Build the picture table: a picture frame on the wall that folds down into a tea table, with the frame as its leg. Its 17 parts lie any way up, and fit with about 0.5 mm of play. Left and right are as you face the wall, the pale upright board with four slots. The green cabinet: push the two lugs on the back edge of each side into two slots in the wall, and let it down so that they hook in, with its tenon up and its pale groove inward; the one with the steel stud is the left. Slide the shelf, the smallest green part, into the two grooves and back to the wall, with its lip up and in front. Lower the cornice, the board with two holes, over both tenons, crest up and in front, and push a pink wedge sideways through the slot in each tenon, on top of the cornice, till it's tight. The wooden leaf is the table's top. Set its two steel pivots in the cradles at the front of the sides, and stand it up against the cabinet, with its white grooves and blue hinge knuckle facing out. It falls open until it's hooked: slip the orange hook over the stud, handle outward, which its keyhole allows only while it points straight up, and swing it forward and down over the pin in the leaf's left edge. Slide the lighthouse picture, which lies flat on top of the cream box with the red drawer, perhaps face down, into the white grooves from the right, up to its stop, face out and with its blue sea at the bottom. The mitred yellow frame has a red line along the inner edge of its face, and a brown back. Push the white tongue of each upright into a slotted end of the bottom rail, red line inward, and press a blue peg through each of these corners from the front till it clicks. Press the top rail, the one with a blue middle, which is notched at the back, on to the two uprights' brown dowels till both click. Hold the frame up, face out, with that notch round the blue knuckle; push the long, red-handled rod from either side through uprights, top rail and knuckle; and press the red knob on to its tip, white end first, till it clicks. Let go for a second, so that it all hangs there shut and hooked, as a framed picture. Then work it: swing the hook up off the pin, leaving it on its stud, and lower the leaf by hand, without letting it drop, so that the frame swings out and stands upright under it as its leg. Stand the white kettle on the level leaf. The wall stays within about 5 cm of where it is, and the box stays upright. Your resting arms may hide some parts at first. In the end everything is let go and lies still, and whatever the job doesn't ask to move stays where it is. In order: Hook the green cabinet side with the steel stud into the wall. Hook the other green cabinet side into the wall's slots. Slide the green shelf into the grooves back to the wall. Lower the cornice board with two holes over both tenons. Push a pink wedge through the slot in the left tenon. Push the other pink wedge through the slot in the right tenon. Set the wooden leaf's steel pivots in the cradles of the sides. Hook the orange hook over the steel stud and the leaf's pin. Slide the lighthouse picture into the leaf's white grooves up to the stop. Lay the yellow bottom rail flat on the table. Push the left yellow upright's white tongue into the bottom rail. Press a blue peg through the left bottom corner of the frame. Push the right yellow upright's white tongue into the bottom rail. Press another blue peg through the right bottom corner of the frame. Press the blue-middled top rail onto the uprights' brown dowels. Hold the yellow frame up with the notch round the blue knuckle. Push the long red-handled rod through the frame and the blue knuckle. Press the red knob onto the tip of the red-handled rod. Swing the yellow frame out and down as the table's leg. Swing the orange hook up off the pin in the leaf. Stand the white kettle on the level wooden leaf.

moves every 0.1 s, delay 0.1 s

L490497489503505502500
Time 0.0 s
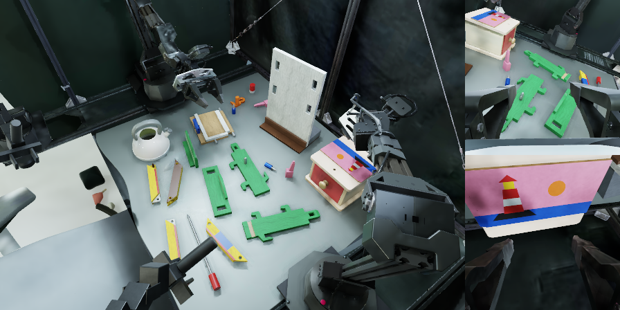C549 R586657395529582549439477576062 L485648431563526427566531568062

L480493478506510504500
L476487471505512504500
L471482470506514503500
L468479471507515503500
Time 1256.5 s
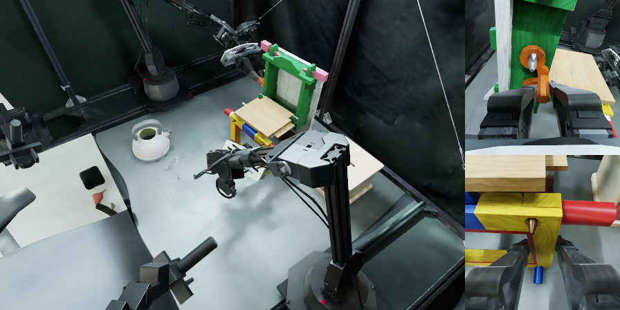C549 R523676403560559554567500426028 L519644457558532425574519565019

R500500500500500500517 L502501501500500500511
R506498504 L502501501
R510498505 L502501501
R510497506 L502502501
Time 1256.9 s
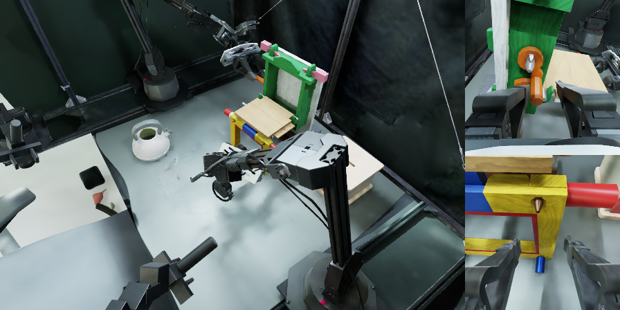C549 R520677401558560555569500428045 L519644457557531424574520564030

R510497506 L502502501
R509496506 L503502502
R510497506 L503501502
R510497506 L502501501
R510496507 L502502501
R506493502 L499500506
R502489499 L495498511
R499487498 L493497514
R498485499 L493498514
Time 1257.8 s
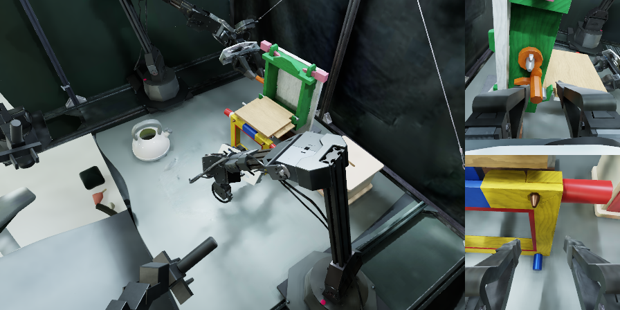C549 R519676399559560554569498427045 L517643459557531424575519564030

R499485502502502501500 L494498511
R501486505502502501500 L496500507
R502487506503502501500 L497501505
R501486506503502501500 L497501506
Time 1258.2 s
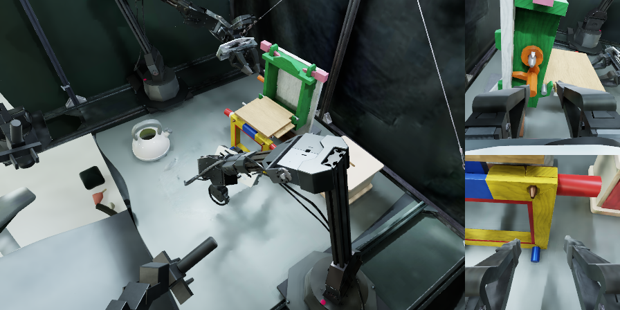C549 R517675397559560554569497427045 L516641462557531424575518564030

R500486505503502501500 L497500508
R500485505503502501500 L496501509
R500486506503502502500 L497501507
R502488508502502502500 L499502504
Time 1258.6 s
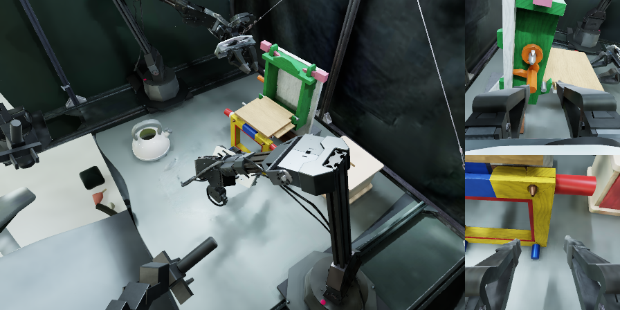C549 R516673395559559554569497428045 L514641464557531424575518564030

R503489509503502501500 L501502502
R505491510503503501500 L501503502
R505491509503502501500 L501502502
R505491510503502502500 L501503502
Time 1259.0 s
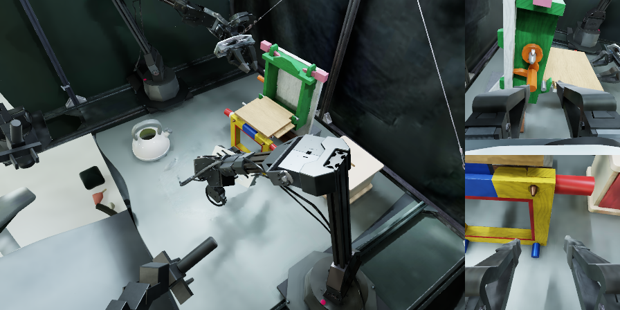C549 R515673395560559554569497427045 L514641464557531424575518564030

R505491510503502502500 L501503502
R505491509502502501500 L501503502
R505491509502502501500 L501502502
R505491510503502501500 L501502501
R505490510503502501500 L501502502
R506491509503502501500 L502503502
R505491509503502501500 L501503502
R505491510503502501500 L501503502
R505491510503502501500 L501504502
R505491510503502501500 L501503502
R505491509503502501500 L501503502
R498483502503503502500 L490500493501498502505
R491474495503504502500 L478496483501499502505
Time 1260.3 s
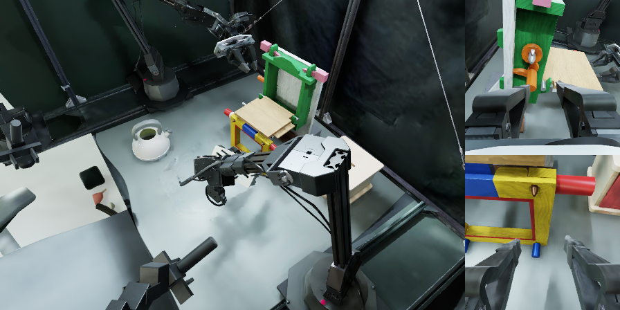C549 R515673394560559554569497427045 L513640464558531425574519565031

R484467491503504503500 L470494475
R488473494503503502500 L477498480
R503475501502507505500 L478501480502503501506
R516475506502512507500 L475502478503506501506
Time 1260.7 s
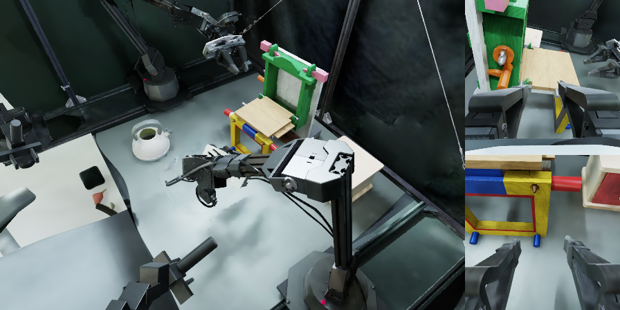C549 R510666389560560553567498426045 L504637457557532424575518564036

R522473508502514509500 L469501472504509500500
R521478510502512507500 L478502480504507500500
R527478511502514508500 L479505479505510500500
R533477511502517510500 L477508477507513500500
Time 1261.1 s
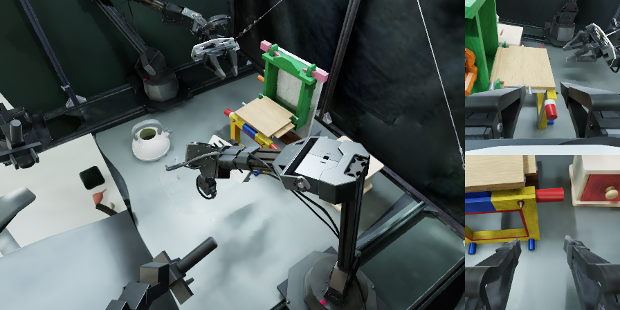C549 R514661388560566545558503419045 L495637449549534420582514556039

R531478512503515509500 L479506478506513500500
R528480511503513508500 L477505477506515499507
R524483509503512507500 L475504476507516497507
R519485509503509505500 L481503480505513498500
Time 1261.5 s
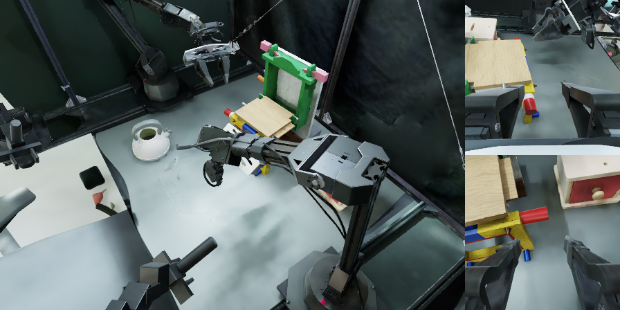C549 R521657389560571537546507412045 L486639441534540415591509541046

R521484509503510505500 L480503481506514498500
R523483509503511507500 L478506480508516498500
R533479508504516510500 L472507478509520497505
R542475507504520512500 L470508478509522497505
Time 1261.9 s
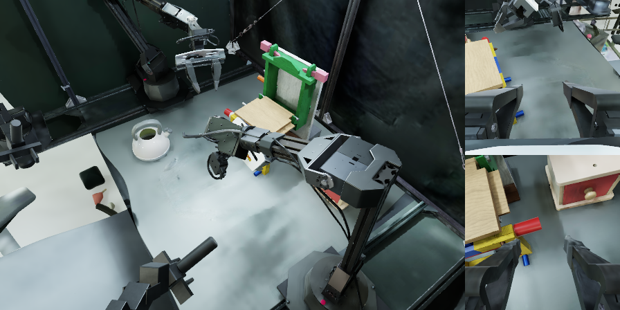C549 R526654389558575532537510408045 L476641434518547413597503522048

R545473506505522514500 L470509481509521496506
R545473504506522515500 L471509483509521496500
R544473501506522514500 L470510485510521495500
R543473499506522514500 L471510487510521495500
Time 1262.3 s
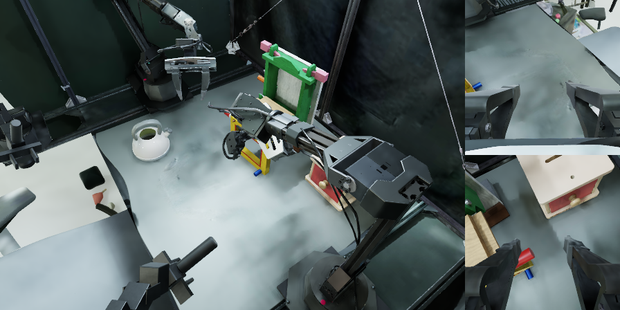C549 R539647388551583521513517402045 L465644429498556417600498496053

R542473497507522514500 L472510489509521495500
R542473496508521514500 L473510491509521495500
R541473494509521514500 L474511493510521495505
R540473493510522513500 L474511494510521495505
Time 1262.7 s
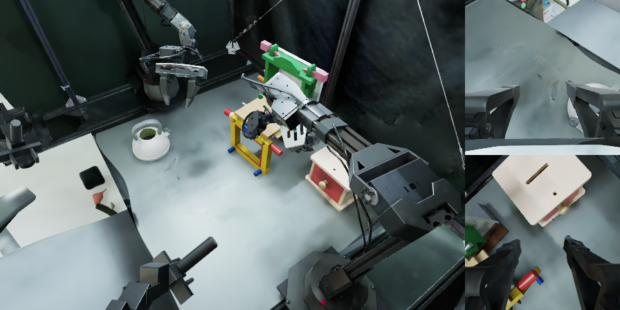C549 R550640384541590516489522403045 L454648426481565427595495470055

R538472491510521513500 L475510496509521494500
R537472490510521513500 L476510497509521493500
R536471488511521513500 L477510498509521493500
R535471486512521512500 L478510499509520493500
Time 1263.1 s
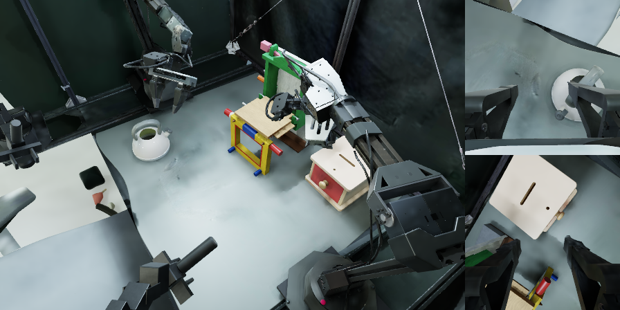C549 R560633379529594516465527410045 L444651426468575442584494446058

R533470485513521512500 L480510501509520493500
R531470484513521511500 L481510501510520492500
R529470482514521511500 L482509502509521492500
R528469480514520511500 L483508502509520492500
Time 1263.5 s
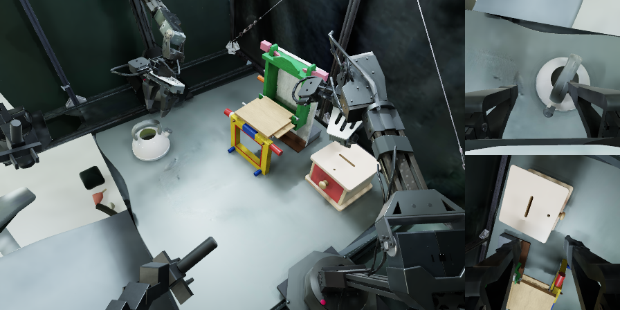C549 R568625372520595524444531423045 L437655428463584460567495426058

R525470481514519509500 L486508503508519492500
R521473483513517507500 L489507501507516493500
R517478487511514506500 L492505500506513493500
R514484494507511504500 L496503498503508496500
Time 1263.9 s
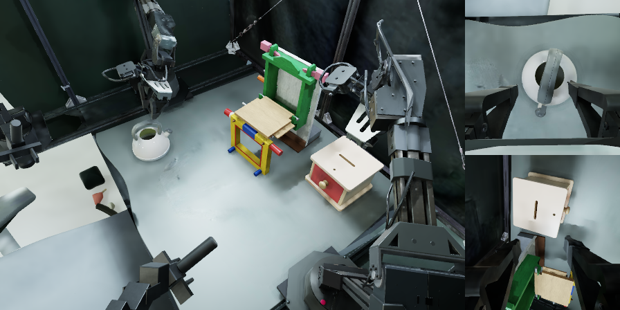C549 R572617365514593535429534438045 L432657430463590476551498414058

R513486494506510502500 L497502498502506496500
R511487495506509502500 L499502497502506496500
R512486495506509502500 L497502497502507497500
R513488495505509502500 L497502497502506497500
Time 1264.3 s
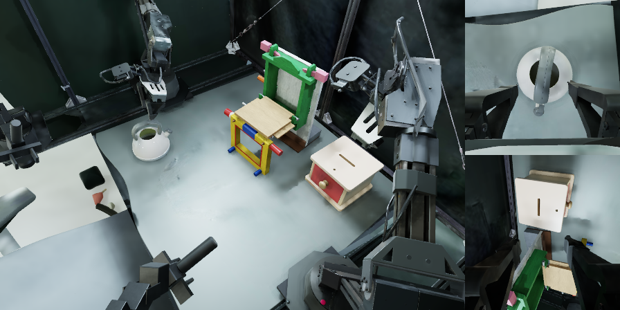C549 R573614363513591539424535444045 L431658431465592482544499410058

R512488496505508501500 L498502497502505497500
R511488497505508501500 L498501496501504497500
R512489497505508501500 L498502496501504497500
R511489497504508501500 L498501496501504498500
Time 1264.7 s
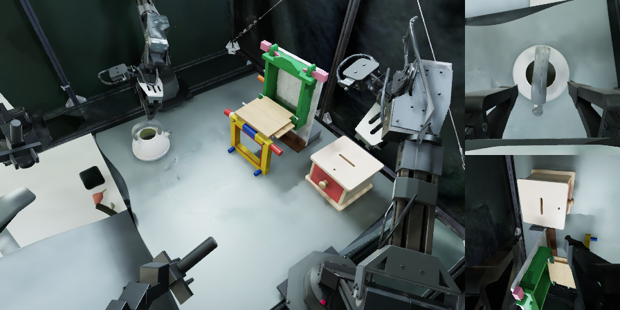C549 R574612360513590542422536449045 L430658432467593486539500408058

R511492499503507501500 L499502496501502499500
R510493501502505500500 L500501495
R511495502501505500500 L500500495
R510495502501505500500 L500500495
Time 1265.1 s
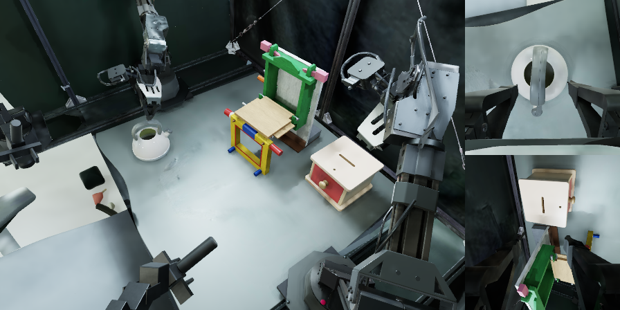C549 R574611360513589544420536451045 L429659432467593488538501407058

R510495502501505500500 L501500495
R510495503501505500500 L500500495
R510494503501504499500 L500500495
R511494502501505499500 L500500495
R510495503501504500500 L500500495
R511496503501505500500 L500500495
R510495502501505500500 L500500495
R510496502501504499500 L500500495
R510496503501504499500 L500500495
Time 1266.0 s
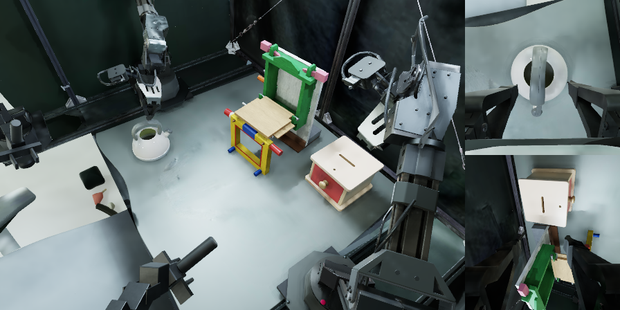C549 R574610359513589544420536452045 L429659432467593488537501407058

R510495503501504499500 L498508493499499499500
R511496503501505499500 L495515491499497499500
R510496503500504500500 L494518493500497499500
R510496502501504499500 L493518494500497500500
R510496502501505500500 L495516495
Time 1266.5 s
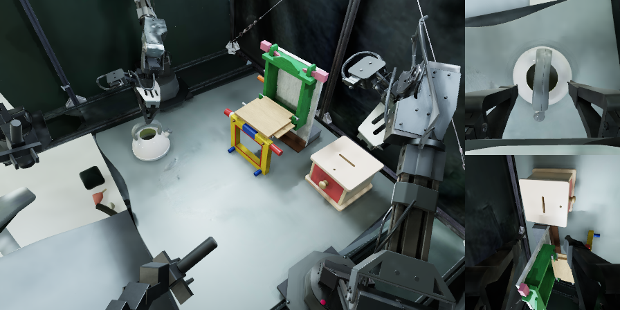C549 R574610359513589544420536452045 L428663430468594486539500408058

R510496503501504500500 L495514496501497500500
R510497503500504500500 L496512496
R511496503500505499500 L496512497
R510497503500504499500 L496512497
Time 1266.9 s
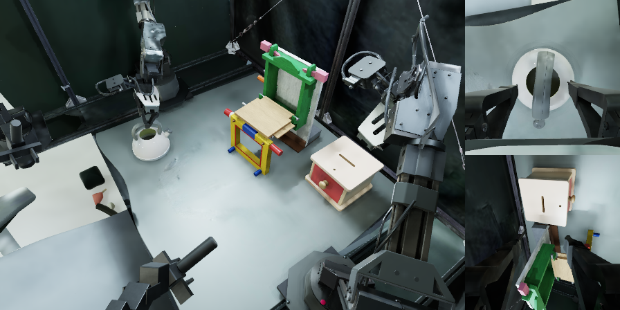C549 R574610359513589544420536452045 L427666429468594485541500409058

R510496503501504499500 L496512497
R510496504501504500500 L496510498
R509496503501504500500 L498507498
R509497503501504500500 L499505499
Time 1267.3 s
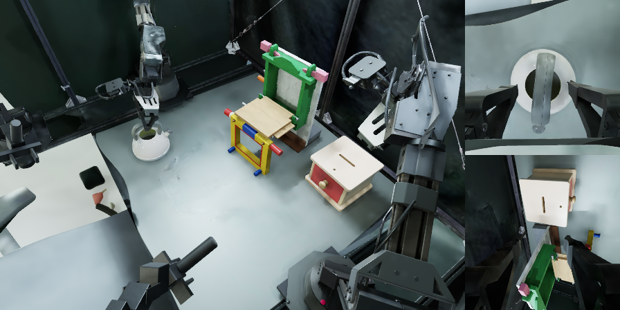C549 R574610359513589544420536452045 L426668429468594485541500409058

R510496503500504499500 L499504498
R511497503500505499500 L499504498
R510496503501504499500 L499503498
R509496503501504500500 L499503498
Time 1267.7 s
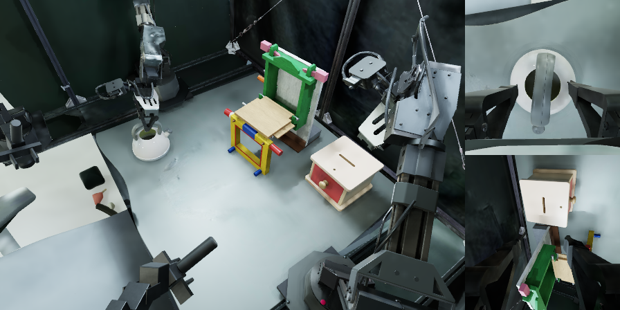C549 R574610359514589544420536452045 L426668429468594486541500409058

R509496503501504500500 L498503498
R509496503501504500500 L499503498
R510496503501504499500 L499504498
R510496503500504499500 L499503498
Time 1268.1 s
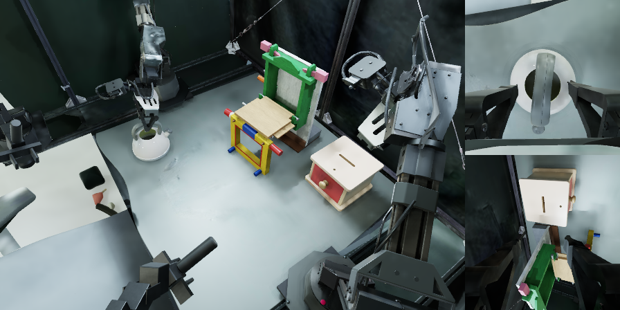C549 R574610359513589544420536452045 L426668429468594486541500409058

R510497503500504500500 L499503498
R509496503501504500500 L499503498
R509496503501504500500 L499503498
R510496503501504499500 L499503498
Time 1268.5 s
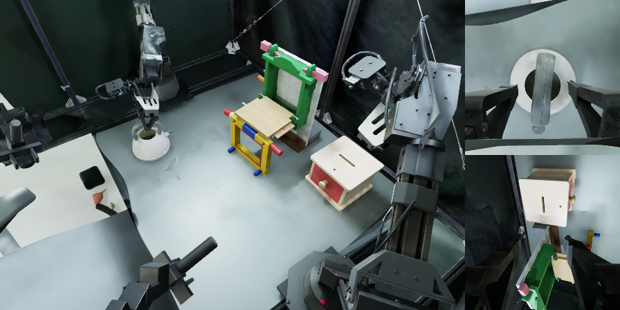C549 R574610359513589544420536452045 L426668429468594486541500409058

R510496503501504499500 L499503498
R510496503501505499500 L499502499
R510496503500504499500 L499502500500500500460
R510497503500504500500 L499501500500500500460
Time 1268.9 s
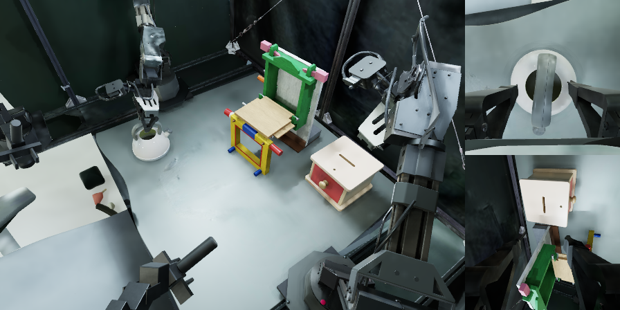C549 R574610359514589544420536452045 L426669429468594485541500409045

R509497503500504500500 L500502500500500500460
R509496503501504500500 L499501500500500500475
R509496503501504500500 L499501500500500500481
R510497503500504500500 L500501500500500500481
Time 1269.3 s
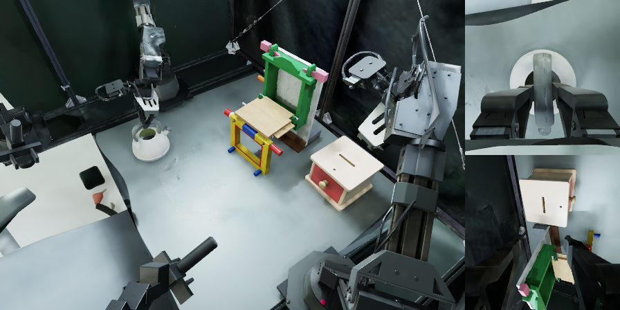C549 R574610359513589544420536452045 L426669429468594485541500409020

R510496503501504499500 L500501500500500500481
R510496503501504499500
R510496503501504499500
R510496503500504499500
R510497503500504500500
R510496503500504500500
R510496503501504500500
R510497503501504500500
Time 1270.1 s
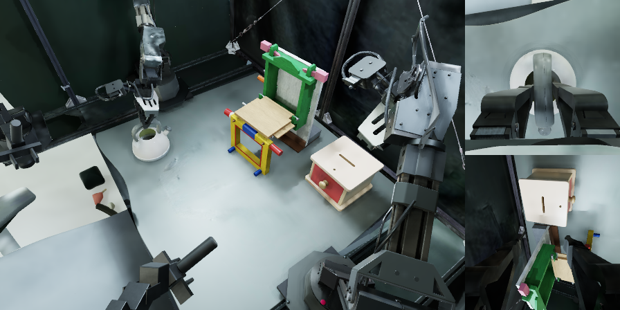C549 R574610359513589544420536452045 L426669428468594485541500409020

R510497503501505499500
R510497503501505499500
R510497503500504499500
R509498503500504500500
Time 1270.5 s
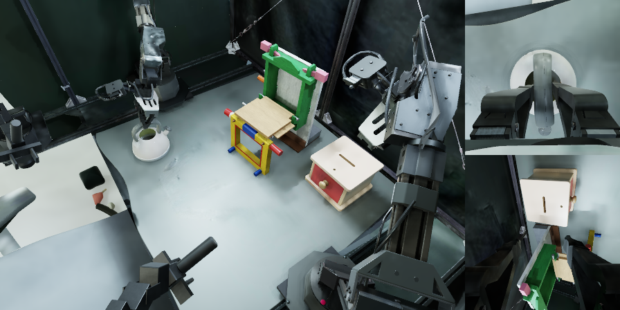C549 R574610359514589544420536452045 L426669428468594485542500409020

R509497503500504500500
R509497503500504500500
R509497503500504500500
R509497503500504500500 L500488500
R509497503500504500500 L500474500
R509497504501504500500 L500463498
R510497504500504500500 L502456496
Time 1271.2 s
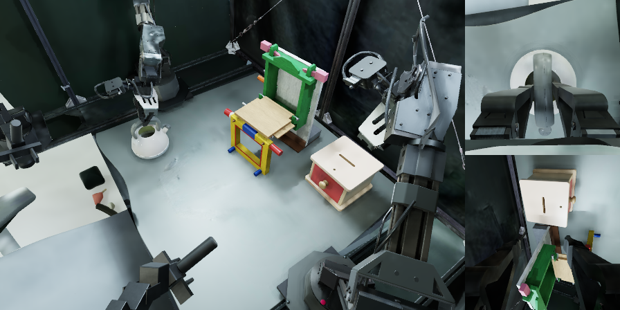C549 R574610359513589544420536452045 L425664430467594487542502409020

R510497504500504500500 L502455495
R510497504500504499500 L502455496
R510497503501504499500 L502455496497500499490
R509497503501504500500 L502455496
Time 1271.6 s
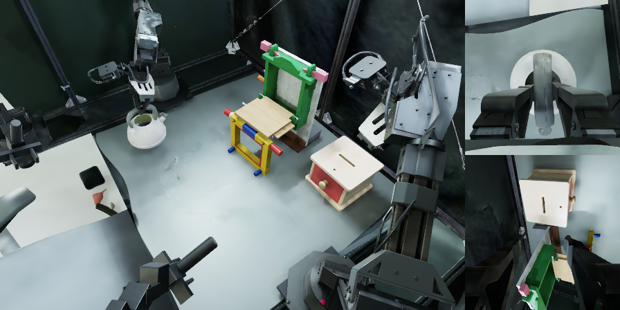C549 R574610359514589544420536452045 L425651429467594487541502409020

R509496504501504500500 L510455492498496498490
R509497503500504500500 L516456489498491498490
R510496503500504499500 L526465483499485498490
R510497503500504499500 L536475480500480497490
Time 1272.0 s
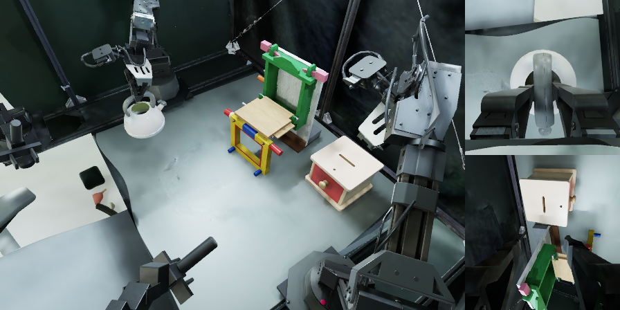C549 R574610359513589544420536452045 L429639427469594485548502413020

R509497503501504500500 L529484484499485497490
R509497503501504500500 L531485485499484497490
R509497503501504500500 L535483483499481498490
R510497503500504499500 L530485486499485498490
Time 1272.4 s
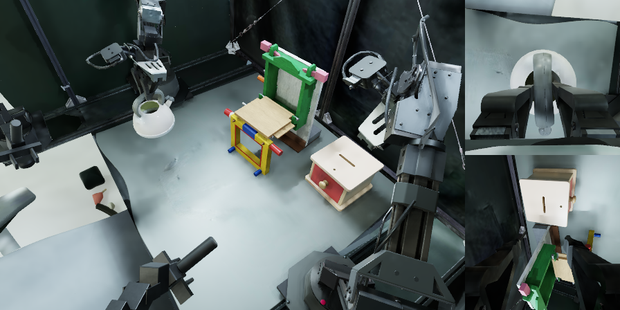C549 R574610359513589544420536452045 L439635422474595481566502425020

R509497503500504500500 L533485487499484498490
R509497503500504500500 L536483486499482497490
R509497503500504500500 L531485489499485497490
R510497503500504500500 L534485491498484497490
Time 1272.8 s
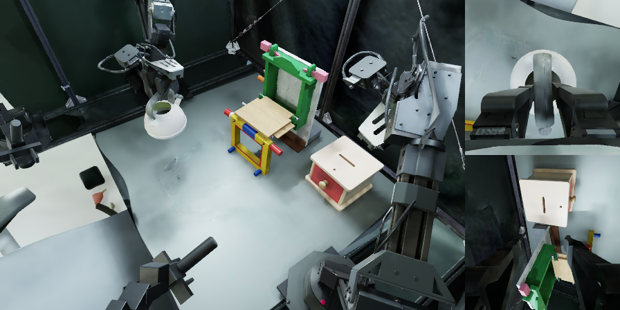C549 R574610359513589544420536452045 L449632418480595478579503438020

R510497503501504499500 L537484490498481498490
R510497504501504499500 L532485491498484498490
R510497503500504499500 L535485494499483498490
R509497503500504500500 L539484493499481497490
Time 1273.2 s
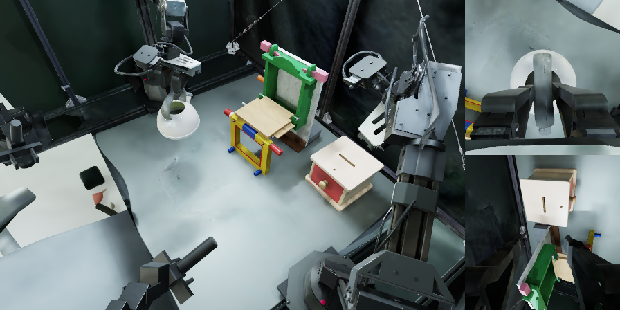C549 R574610359514589544420536452045 L458630415484596475589503454020

R509497503500504500500 L532485495498485497490
R509497503500504500500 L535485497498484497490
R509497503501504500500 L539484497498482497490
R509497503501504500500 L533485498498485497490
